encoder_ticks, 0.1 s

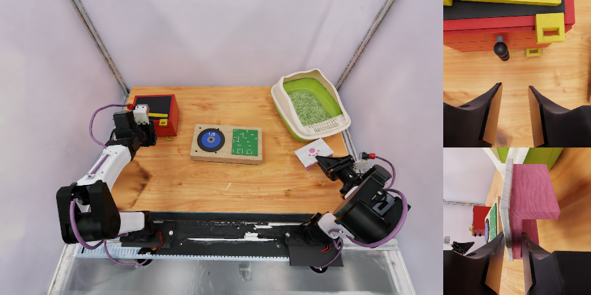R joints -49 78 15 33 -64 42, 273 -364 100, 92 32 -23, -9 -39 -92, 19. L joints 7 76 46 -10 8 5, 362 330 121, 76 -4 -65, -3 -100 2, 35. Camera -115 11 854, 50 2 -86, 2 -100 -2
1496,2939,2217,2422,1316,2525,19,2131,2918,2573,1932,2134,2103,35

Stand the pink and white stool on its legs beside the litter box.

1467,3104,2217,2624,1332,2768,0,2145,2936,2566,1991,2107,2090,36
